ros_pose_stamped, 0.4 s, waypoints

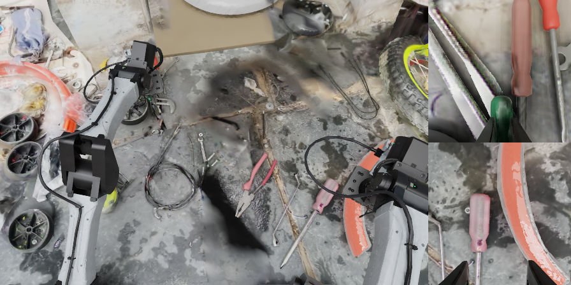R 233 -386 172, 28 -18 -94, -54 -84 -1, 42. L 611 161 35, 49 11 -86, 24 -97 2, 11. Camera 51 -50 859, 40 0 -91, -1 -100 0
right_pose: {position: {x: 0.2330, y: -0.3856, z: 0.1723}, orientation: {x: 0.945, y: -0.280, z: 0.164, w: 0.046}}
right_gripper: {position: 0.0419}
left_pose: {position: {x: 0.6106, y: 0.1611, z: 0.0351}, orientation: {x: -0.957, y: -0.120, z: -0.261, w: 0.025}}
left_gripper: {position: 0.0111}

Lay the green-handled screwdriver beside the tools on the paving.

right_pose: {position: {x: 0.2331, y: -0.3855, z: 0.1722}, orientation: {x: 0.945, y: -0.281, z: 0.164, w: 0.046}}
right_gripper: {position: 0.0429}
left_pose: {position: {x: 0.6089, y: 0.1564, z: 0.0714}, orientation: {x: -0.949, y: -0.119, z: -0.291, w: 0.014}}
left_gripper: {position: 0.0000}
